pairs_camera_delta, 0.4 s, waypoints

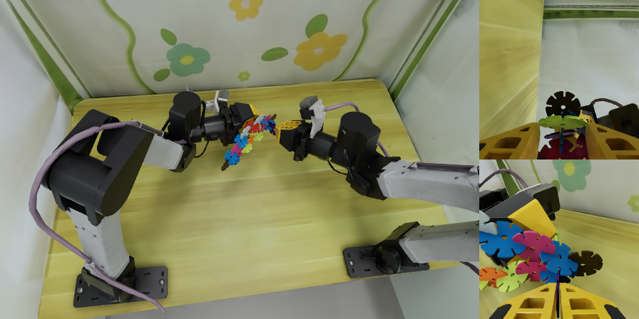R 97 -73 690, -81 -39 44, 59 -51 63, 1. L 38 -96 709, 94 -20 27, 12 -56 -82, 31. Camera 726, 5 -44 -90

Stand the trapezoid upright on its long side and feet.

R: position x=+0 y=-1 z=+0 rotation rx=+0.0 ry=+0.0 rz=+0.1 grip=-1 | L: position x=+7 y=+5 z=-2 rotation rx=+0.1 ry=+0.7 rz=+1.3 grip=-3
